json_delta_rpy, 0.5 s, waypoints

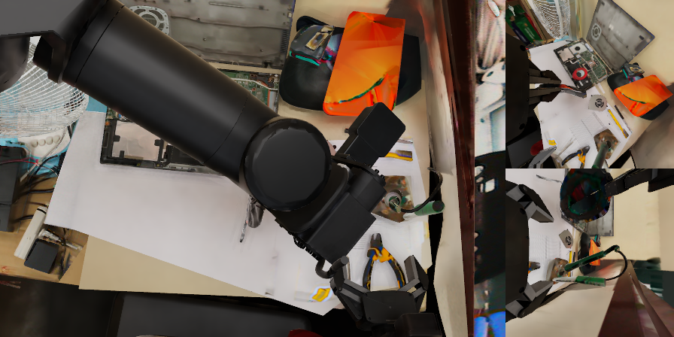R 250 -226 110, 95 15 -27, 16 -99 0, 107. L 307 -48 222, 32 18 -93, -44 -84 -31, 9. Camera 148 29 849, 27 -5 -96, 14 -99 9

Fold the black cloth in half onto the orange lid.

{"left": {"position": {"x": 56.1, "y": 8.5, "z": 47.6}, "rotation": {"roll": 8.7, "pitch": -6.7, "yaw": -35.7}, "grip": 0.00}}
